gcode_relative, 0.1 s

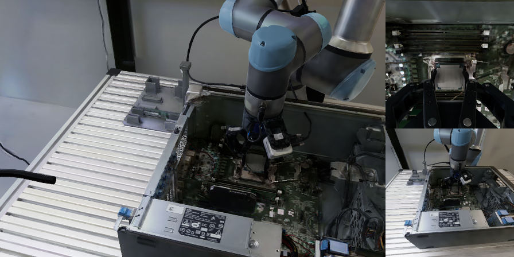R 44 309 55, 0 -9 -100, -100 1 0, 45. Camera 39 921 639, 18 -75 -63, -97 -24 0

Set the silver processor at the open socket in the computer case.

G91 G1 X0.0 Y0.3 Z-1.0 A0.0 B0.0 C0.0 S17.6
